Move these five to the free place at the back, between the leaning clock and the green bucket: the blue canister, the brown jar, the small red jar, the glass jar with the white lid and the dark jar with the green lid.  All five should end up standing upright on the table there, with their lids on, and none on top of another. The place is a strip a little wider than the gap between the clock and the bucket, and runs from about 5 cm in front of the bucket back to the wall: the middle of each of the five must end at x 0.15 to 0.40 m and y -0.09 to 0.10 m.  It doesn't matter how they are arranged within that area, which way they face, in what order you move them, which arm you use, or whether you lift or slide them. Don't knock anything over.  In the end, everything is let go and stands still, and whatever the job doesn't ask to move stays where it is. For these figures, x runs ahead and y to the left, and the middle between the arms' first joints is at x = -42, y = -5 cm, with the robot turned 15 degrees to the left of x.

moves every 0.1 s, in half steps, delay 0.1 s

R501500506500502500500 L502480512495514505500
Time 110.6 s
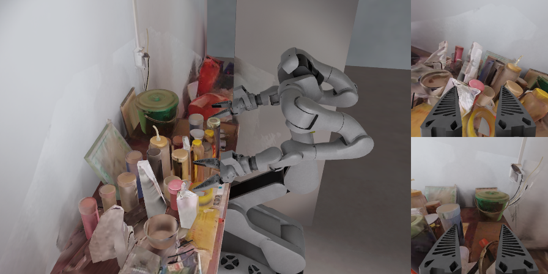C534 R505766693408537512514500599119e663723650 L489766565408536514501468595119e651723556

R502500514502504500500 L505460523492528511500
R504500528504508499500 L505448536492534513500e498480413
R507500535504512499500 L505446538492534513500e492482404
R508500541506514499500 L508450545489536510500
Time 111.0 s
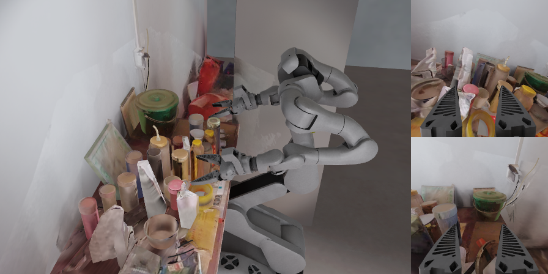C534 R506766696409537516517499598119e663723650 L490758569409531528520474594119e651721546

R508498545506514499500e503500508 L511452547491536509500
R510498541504512499500e504502512 L512450553493538509500
R509498537504510499500 L512452553491538507500e463506424
R508498529504510499500 L512452559491536505500e454508416
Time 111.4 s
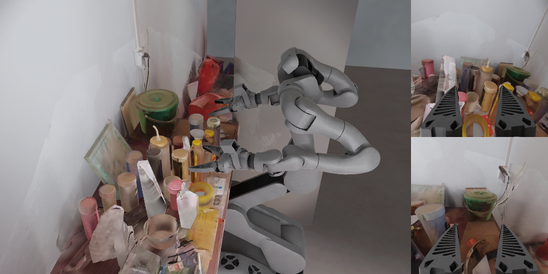C534 R507766704411537526526495596119e663723649 L492749577417528548545482588119e647720532

R507498521504508499500 L513454567491538505500
R503498510 L514456571490538503500
R501500504e506500515 L514460569488536502500
Re506500517 L509474547492524501500e439504438
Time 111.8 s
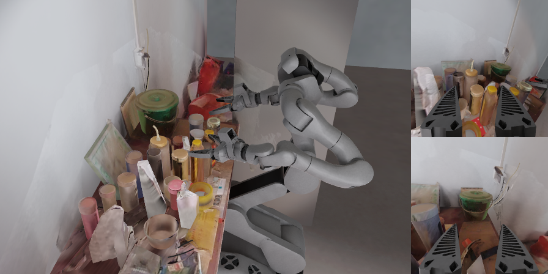C534 R508766708412537530530494595119e663723649 L495741588431531566566488575119e635722517

L507476550490522501500e430496437
L508476557488524500500
L507480551490522501500
L503482552488520502500
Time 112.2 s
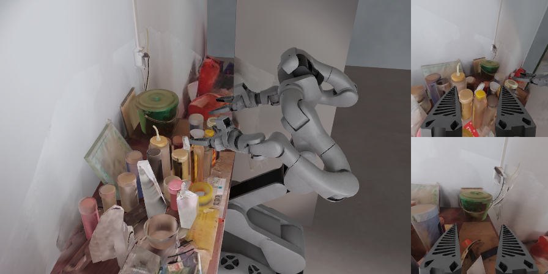C534 R508766708412536530530493595119e663723651 L497736599443535574577492563119e618723503

L505482562486520498500
L503484562484522498500e366440436
L499488561484520500500e367408444
L500492569484518498500
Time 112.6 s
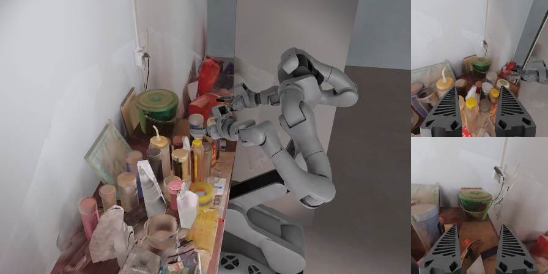C534 R508766708412537530530493595119e664723651 L499733612455543578585495552119e594716492

Re504500512 L500492571482516499500
Re504500514 L495496567482512499500
L494500570482512499500
L495502567486512500500
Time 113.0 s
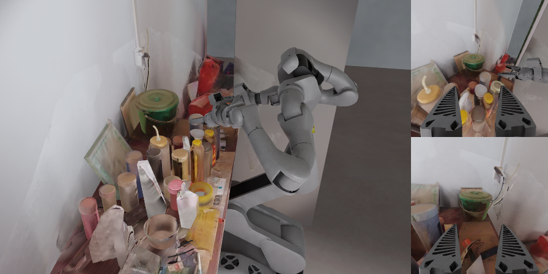C534 R508766708412537530530493595119e664722652 L499732626464552578590496544119e570692489

L493502539488506500500
L483482553486504504493e325544537
L478478576482506505493e266572574
L489478605476512503500e225558612
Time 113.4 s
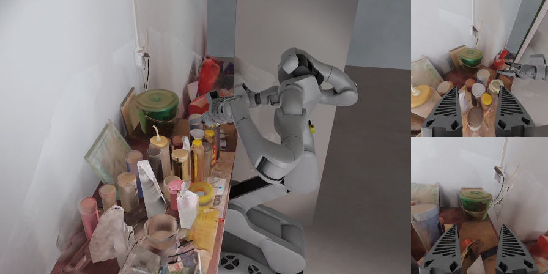C534 R508766708412537530530493595119e664722652 L498737631467558575589493544114e556685492

L503484635470518504495e204522651
L515494649464524505494e208478677
L523504646459528510500e238436687
L524510624457526512500e288408673
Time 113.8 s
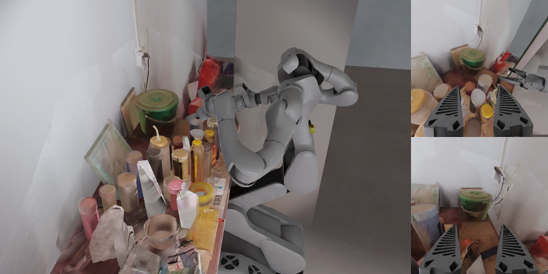C534 R508766708412537530530493595119e664722652 L493736641469560574587486547106e534695501

L511510595462520516500e345398649
L495502565474512514500e406406608
L484478545492504511500
Re504500512 L488488526
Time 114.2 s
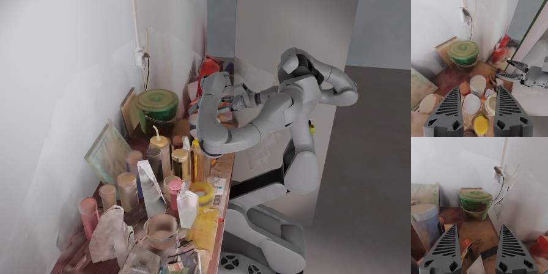C534 R508766708412537530530493595119e664722653 L495740657473572564592498540106e509683523

Re504500514 L496500517498500500500
L494502513e496456513
L496502513498498498500e499446510
L484486512
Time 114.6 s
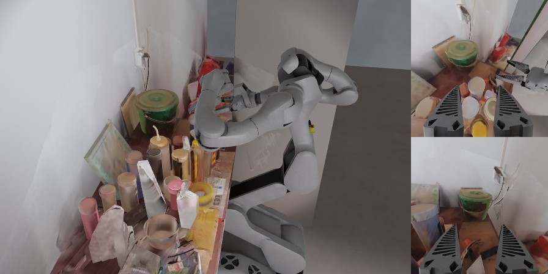C534 R508766708412537530530493595119e665722654 L495741660474574562592498540106e506679527

L490492512
L495502511e500468512
L497502507e501460508
L490486503
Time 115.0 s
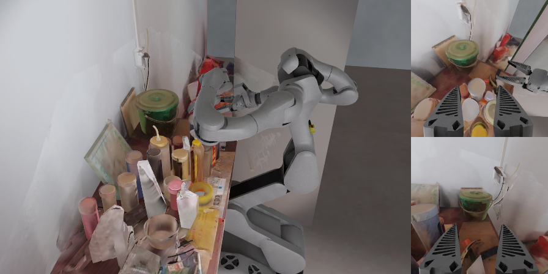C534 R508766708412537530530493595119e665722654 L494741662474574562591498541106e506673529

L494490503
hold
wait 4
L495524505498500500495
L489550510498500500495
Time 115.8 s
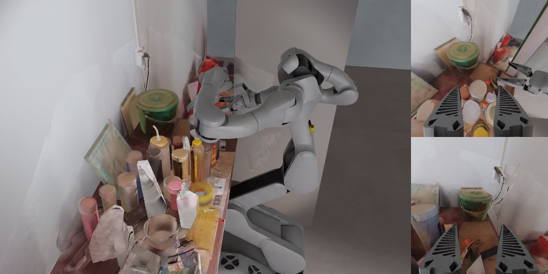C534 R508766708412537530530493595119e665722654 L493741662472573562591500541105e506671529

L492562515500500498490
L496556517499500496490e488520518
L500548514499500496492e492510515
L495518509
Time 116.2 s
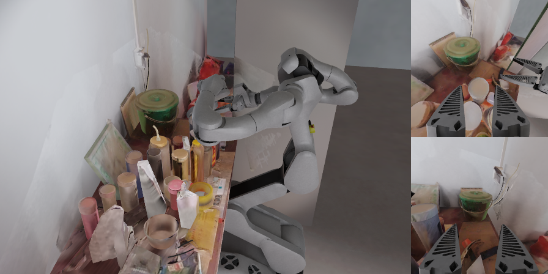C534 R508766708412537530530493595119e665722654 L491752665473574561591500541091e504676532

L497516507
L495522507
L499526506
L499522506
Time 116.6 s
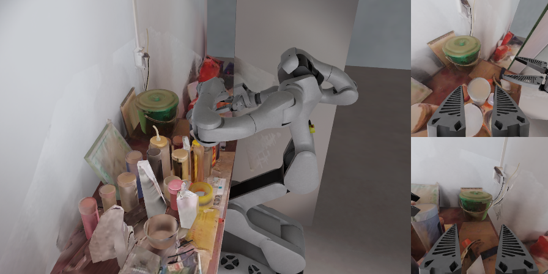C534 R508766708412537530530493595119e665722654 L490755666473574562591500541089e503677534

L501514504e499492506
L500512502e499488506
L495502505
L497508505
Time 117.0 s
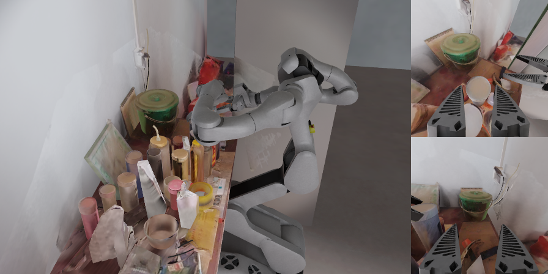C534 R508766708412537530530493595119e665722654 L490758667473574562591499541089e503677535

L497510505
L498514502
L500512502
L502508500500500498495e499492504
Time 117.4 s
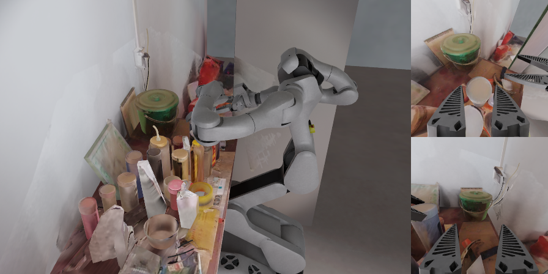C534 R508766708412537530530493595119e665722654 L489759668473574562591500541089e502677536

L500504500500500500495e500490502
L494494501500498502490
L498498500500498500490
L502500500500500500490
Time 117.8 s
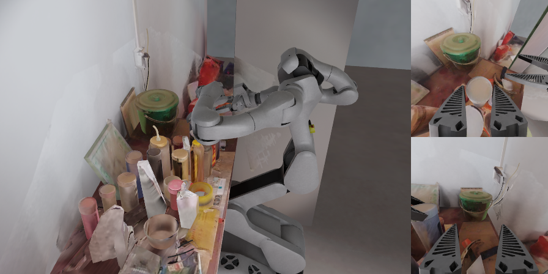C534 R508766708412537530530493595119e665722654 L489760668473574562591500541078e502676536

L504500499500500500490
L502500500500500498490
L500500500500500500490
L500500500500500500495
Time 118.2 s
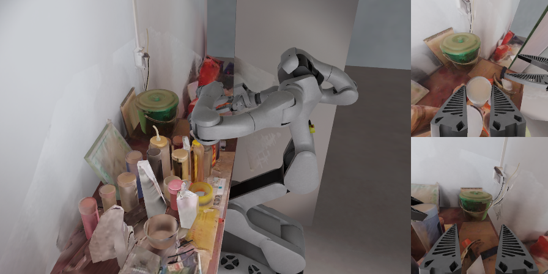C534 R508766708412537530530493595119e665722654 L490760668473574562591499541073e502676536

L500500500500500500495
L500500500500500500495
L500500500500500500505
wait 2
L498486500
L498470500
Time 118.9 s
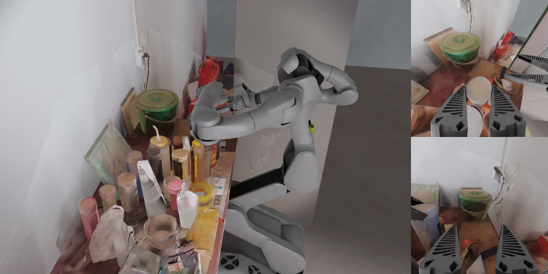C534 R508766708412537530530493595119e665722654 L490760668473574562591499541073e502676536

L494448501
L490438501
L494420513
L501406522
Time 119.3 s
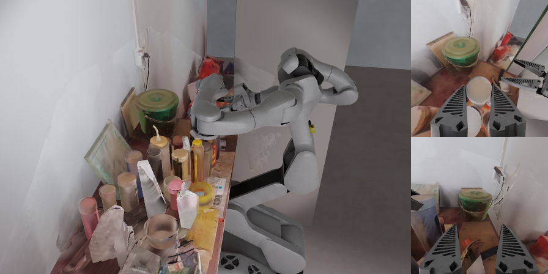C534 R508766708412537530530493595119e665722654 L490750669474574562591498541073e503670536

L476404534500496502500
L449408538501492504500
L431440526501492504500
L427470512500494502500e505470520
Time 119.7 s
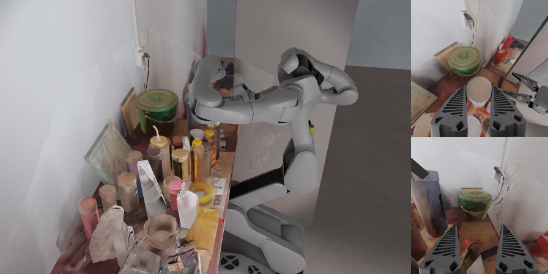C534 R508766708412537530530493595119e665722654 L485733674471574561590499544073e504659542

L424488505500494500500e504482514
L446486504500494502500
L448496501
L436504501500496502500
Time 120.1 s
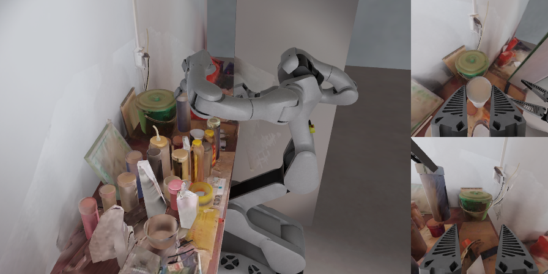C534 R508766708412537530530493595119e665722654 L473731676469574560588499547073e504656544

L421508499500492502500
L454508501
L452510501
L438516503500498500500
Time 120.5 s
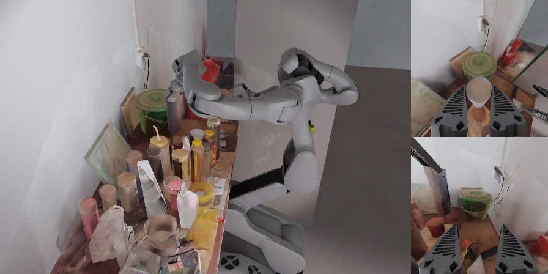C534 R508766708412537530530493595119e665722654 L461732676467574559587499550073e504657547

L425520500500494500500
L454514502
L454516504e491522520
L440522506500498500500e488524528
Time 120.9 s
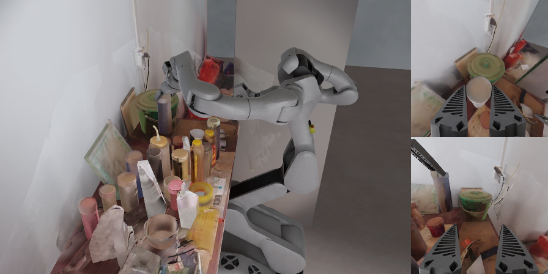C534 R508766708412537530530493595119e665722654 L449734676465573558586500552073e502658550

L430530506500494498500
L458520504
L457520508
L443526512500498500500
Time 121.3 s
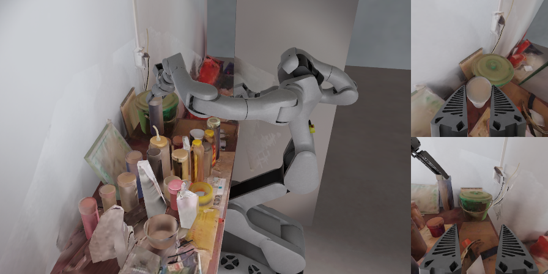C534 R508766708412537530530493595119e665722654 L438738677464574558584499554073e501661556

L433532512
L459520510
L460522514500498500500
L446530520e498524555
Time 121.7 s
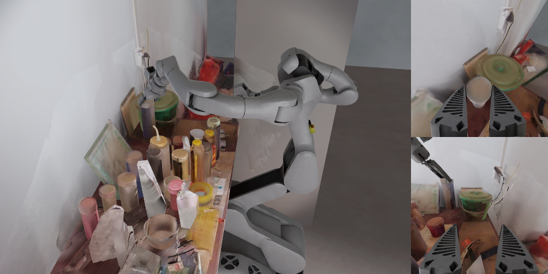C534 R508766708412537530530493595119e665722654 L428743679464574557584499555073e500663563

L439538523500496500500e499528567
L470530514
L476528516
L466530519
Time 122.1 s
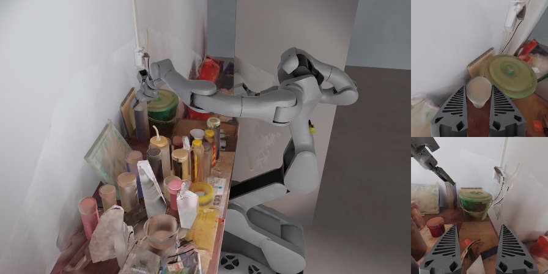C534 R508766708412537530530493595119e665722654 L419748682463574556583499556073e500666573

L466532519
L484516514
L490516512
L487520510
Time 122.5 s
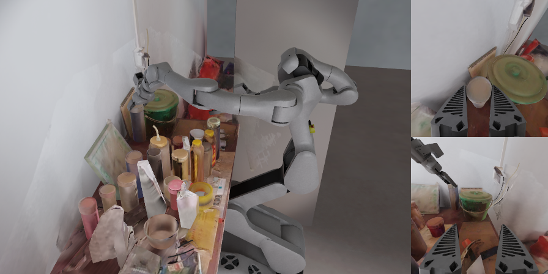C534 R508766708412537530530493595119e665722654 L414753685463574556583499556073e502668582

L487522508
L491518507
L495512505
L498512502
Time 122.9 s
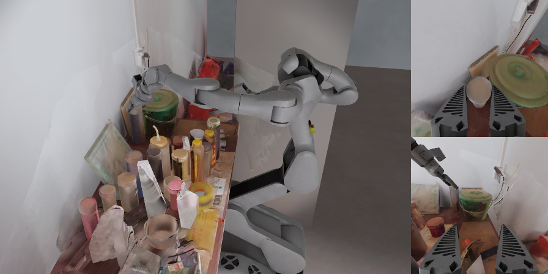C534 R508766708412537530530493595119e665722654 L412756687463574556583499556073e503670587

L498512500
L498514498
L496514499
L496514499
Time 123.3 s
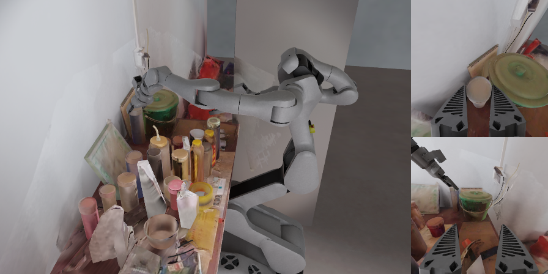C534 R508766708412537530530493595119e665722654 L412758687463574556583499556073e503671587

L498512498
L500508500
L498504498
hold
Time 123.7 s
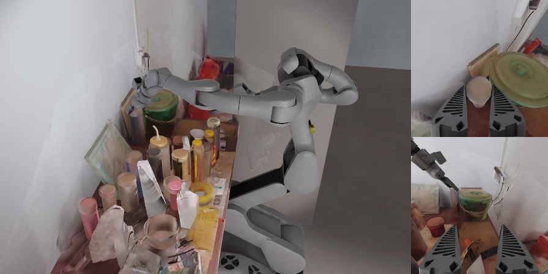C534 R508766708412537530530493595119e665722654 L412759687463574556583499556073e503672588

hold
hold
hold
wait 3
L500500500500500500514
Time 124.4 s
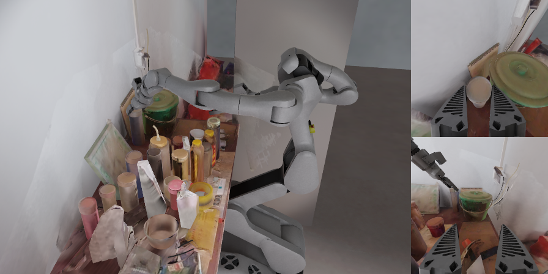C534 R508766708412537530530493595119e665722654 L411760687463574556583499556073e503672588

L500500500500500500511
L500500500500500500506
hold
hold
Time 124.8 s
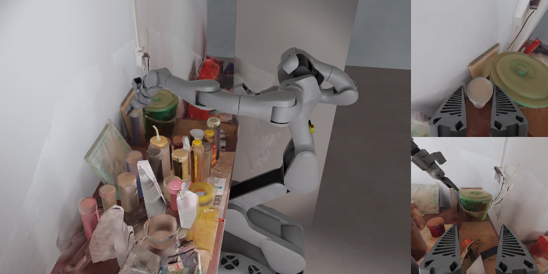C534 R508766708412537530530493595119e665722654 L411760687463574556583499556083e503672587

hold
L505484493
L510466488
L528454482
L539454476
L554464470
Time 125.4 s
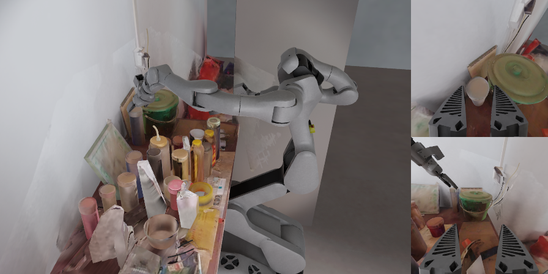C534 R508766708412537530530493595119e665722654 L415754685463574556583499556083e501670579

L562472469
L580482466498504498500
L592490463498506498500
L604492461500510498500e497534408
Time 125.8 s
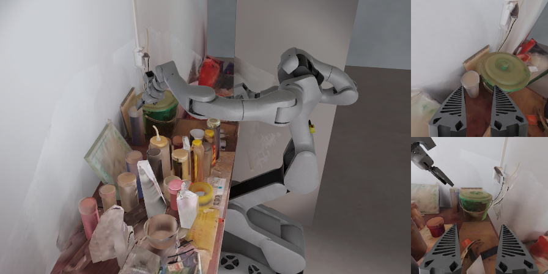C534 R508766708412537530530493595119e665722654 L429748679463574557584500555083e499669562

L613496460500514498500e502540411
L621512455497518496500
L621506457496520499500
L617496457498520498500
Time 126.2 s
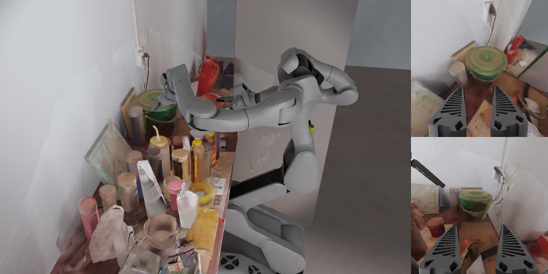C534 R508766708412537530530493595119e665722654 L451746672470574560589500545083e500674545

L619494459498520498500e519514437
L617494457498520498500e520514441
L621500457496522499500
L619496455498520498500
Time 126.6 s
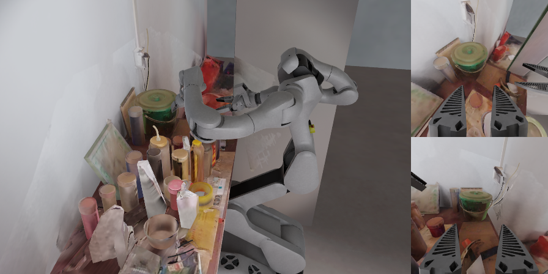C534 R508766708412537530530493595119e665722654 L475744665479575563595500532083e504675533

L619492457498520498500
L609494458498516500500
L603494459498514500500
L582492468498512500500
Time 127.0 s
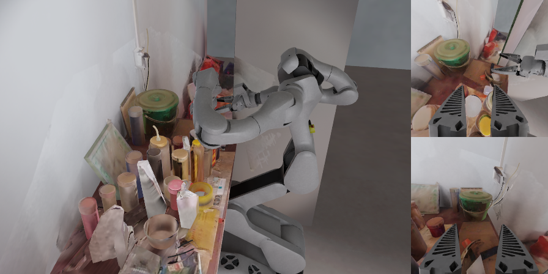C534 R508766708412537530530493595119e665722654 L498743657488576564598499519083e509674524

L563494475498508500500
L548502481
L538506484
L523506491
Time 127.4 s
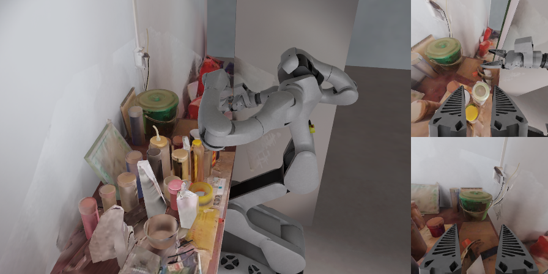C534 R508766708412537530530493595119e665722654 L510743652491576564599499515083e512673519

L511504494
L506502497
L506502497
L506502497
L506502497
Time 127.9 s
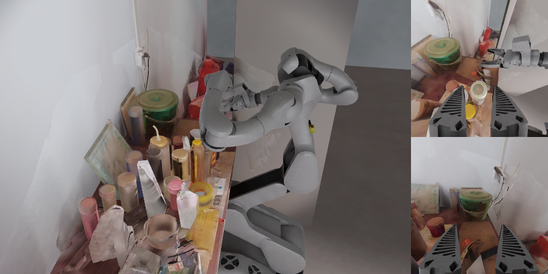C534 R508766708412537530530493595119e665722654 L512743652491576564599500515083e512673518

L504502499
hold
hold
L498522502
